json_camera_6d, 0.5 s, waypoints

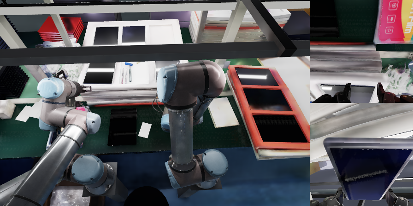R 142 -166 947, 25 -87 43, -95 -30 -4, 74. L -377 -72 908, -4 -7 100, -100 4 -4, 50. Camera 972, 1 -56 -83
{"right": {"position": [0.142, -0.166, 0.947], "rotation": [-0.165, 0.399, 0.902, -0.954, -0.298, -0.043], "gripper": 0.074}, "left": {"position": [-0.377, -0.072, 0.908], "rotation": [0.040, 0.997, 0.071, -0.998, 0.042, -0.035], "gripper": 0.050}}

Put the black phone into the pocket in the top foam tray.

{"right": {"position": [-0.090, -0.227, 0.987], "rotation": [0.011, 0.755, 0.655, -0.999, -0.013, 0.031], "gripper": 0.034}, "left": {"position": [-0.377, -0.071, 0.908], "rotation": [0.040, 0.997, 0.072, -0.998, 0.042, -0.035], "gripper": 0.050}}
